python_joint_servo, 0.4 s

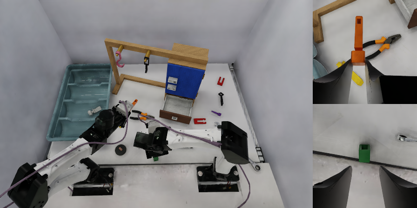R joints 77 96 68 -53 17 63, 90 -3 84, 31 8 -95, 21 -98 -1, 48. L joints -36 54 24 8 -8 12, 276 145 154, 83 -44 -35, -53 -82 -24, 23. Camera -167 10 942, 53 -2 -85, -2 -100 1
right.servo_j([1.340, 1.678, 1.189, -0.928, 0.288, 1.104])
right.gripper.move(0.048)
left.servo_j([-0.632, 0.934, 0.420, 0.146, -0.132, 0.214])
left.gripper.move(0.023)

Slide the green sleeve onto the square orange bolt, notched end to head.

right.servo_j([1.333, 1.715, 1.140, -0.841, 0.294, 1.118])
left.servo_j([-0.629, 0.935, 0.419, 0.159, -0.125, 0.217])
left.gripper.move(0.000)
